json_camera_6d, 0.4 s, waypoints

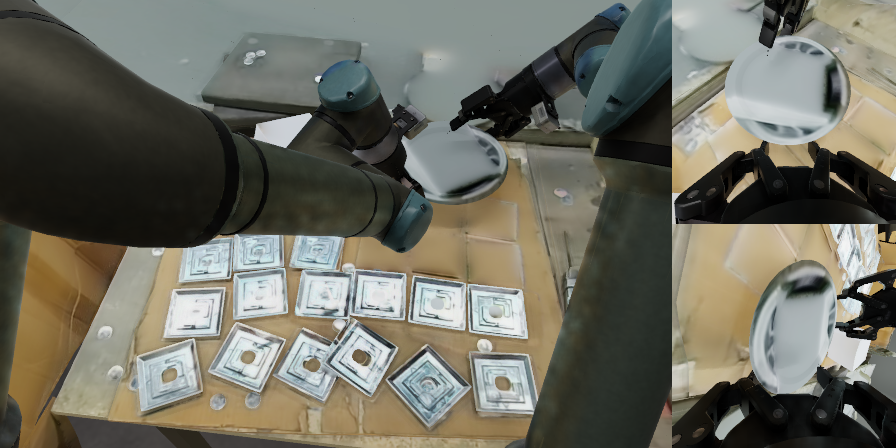R 255 -176 943, -64 43 64, -76 -20 -62, 88. L 123 -60 888, 37 39 84, 56 63 -54, 66. Camera 663, -2 -64 -77
{"right": {"position": [0.255, -0.176, 0.943], "rotation": [0.137, 0.880, -0.454, -0.759, -0.201, -0.619], "gripper": 0.088}, "left": {"position": [0.123, -0.060, 0.888], "rotation": [0.740, -0.673, -0.009, 0.564, 0.628, -0.536], "gripper": 0.066}}

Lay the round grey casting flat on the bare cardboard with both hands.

{"right": {"position": [0.252, -0.158, 0.948], "rotation": [0.147, 0.879, -0.454, -0.753, -0.198, -0.627], "gripper": 0.088}, "left": {"position": [0.129, -0.046, 0.891], "rotation": [0.730, -0.683, -0.019, 0.570, 0.625, -0.534], "gripper": 0.066}}
